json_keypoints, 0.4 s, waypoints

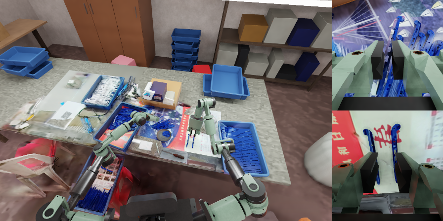R 568 -290 66, -6 7 -100, -43 -90 -3, 21. L 771 -19 56, 47 -45 -76, -69 -72 0, 10. Camera -127 -47 1181, 65 -4 -76, -9 -100 -3
{"right": {"points": [575.4, -298.2, 185.1, 576.6, -271.4, 66.3, 558.7, -308.8, 64.9]}, "left": {"points": [714.9, 35.0, 146.9, 760.9, -29.5, 55.6, 781.4, -8.2, 55.6]}}

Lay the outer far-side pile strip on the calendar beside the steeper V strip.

{"right": {"points": [548.8, -232.5, 207.1, 578.9, -193.3, 95.2, 544.2, -223.6, 85.2]}, "left": {"points": [570.6, -5.4, 170.9, 630.9, -60.8, 82.6, 644.9, -46.9, 85.7]}}
